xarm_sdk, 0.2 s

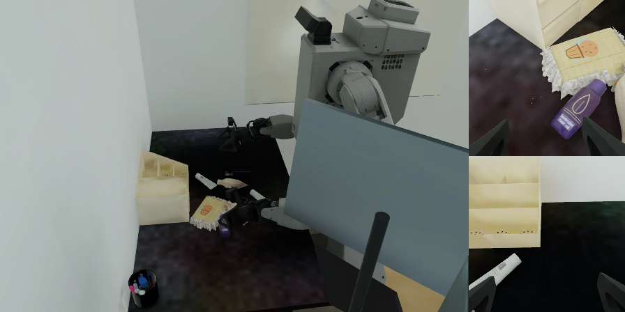R 441 -232 152, 93 1 -37, 1 -100 -2, 89. L 454 252 125, 61 -52 -60, -71 -70 -11, 64. Camera 532 1340 1154, -8 -82 -56, -100 10 0
right.set_servo_cartesian([440.6, -231.6, 152.2, -176.7, -68.5, -2.7])
right.set_gripper_position(842)
left.set_servo_cartesian([453.9, 252.5, 125.4, -169.4, -52.4, -53.8])
left.set_gripper_position(609)

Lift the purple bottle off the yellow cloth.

left.set_servo_cartesian([457.6, 257.4, 117.6, -169.1, -48.3, -62.6])
left.set_gripper_position(621)
